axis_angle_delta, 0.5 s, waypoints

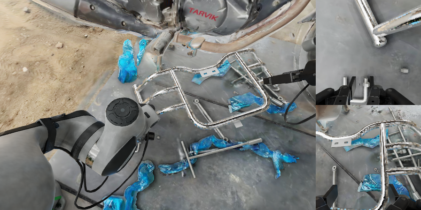R 484 -391 220, 39 38 -84, 45 -88 -18, 89. L 262 72 35, 13 3 -99, 3 -100 -3, 28. Camera 76 -34 697, 47 6 -88, 13 -99 0

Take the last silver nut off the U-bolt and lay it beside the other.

right position: 0.0 0.0 0.0; rotation: 0.52 -0.82 0.22 0.6; gripper: 8.9
left position: -0.9 -0.3 -0.1; rotation: -0.75 0.66 0.01 2.6; gripper: 2.8
